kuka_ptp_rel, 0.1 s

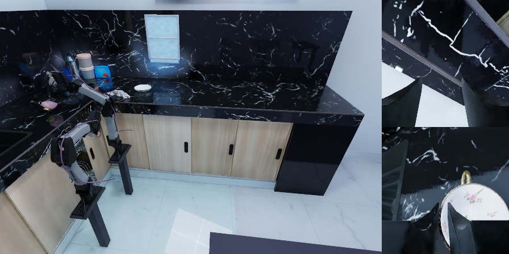R joints 8 89 123 -50 -1 32, 402 -151 105, 95 15 -27, -1 -86 -51, 10. L joints -87 77 71 -39 -74 94, 189 -34 -17, 97 -14 -19, -2 75 -66, 52. Camera -712 956 649, 10 -85 -52, -99 -12 0

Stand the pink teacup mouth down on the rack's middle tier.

R: PTP_REL {A1 0.74, A2 -0.24, A3 -0.29, A4 0.17, A5 -1.74, A6 3.10}
R: GRIP(0.0)
L: PTP_REL {A1 0.27, A2 -0.87, A3 0.72, A4 0.77, A5 -0.65, A6 -0.13}
L: GRIP(52.7)
